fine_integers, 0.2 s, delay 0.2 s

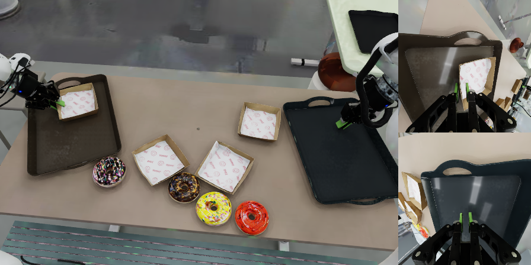R 586 -482 30, -9 46 -88, 17 -87 -47, 19. L 576 506 29, 20 -45 -87, 37 -79 49, 19. Camera -72 -61 804, 60 6 -80, 10 -100 0
58555,-48221,2988,-26414,-2598,667,1870,57638,50596,2892,25727,5667,1440,1925

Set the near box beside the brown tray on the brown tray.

58759,-47212,8163,-26936,-2317,745,1856,56048,50034,7999,25784,4829,1243,1892
